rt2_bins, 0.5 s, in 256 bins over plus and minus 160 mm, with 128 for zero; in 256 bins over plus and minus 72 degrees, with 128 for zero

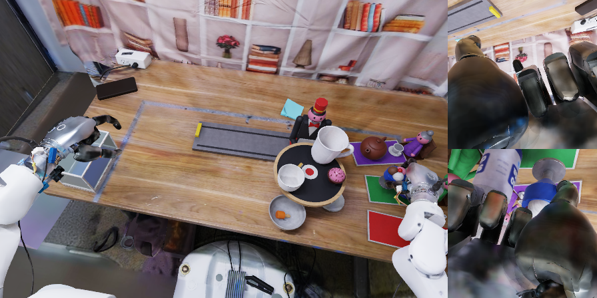R 512 -431 112, 55 24 -80, -68 69 -27, 56, tips 39 -135 242, 39 -205 241, 36 -145 142, 59 -145 137, 72 -151 118. L 403 383 271, 38 -40 -83, 91 31 27, 58, tips -50 140 227, -49 210 224, -21 160 127, 2 159 126, 18 171 111. Camera 30 28 884, 54 9 -84, 16 -99 0

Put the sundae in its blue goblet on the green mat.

0 128 128 109 128 129 128 223 128 128 128 128 128 128 128 128 128 128 128 128 128 128 128 128 128 128 128 128 128 92 128 128 128 128 128 128 128 128 128 128 128 128 128 128 128
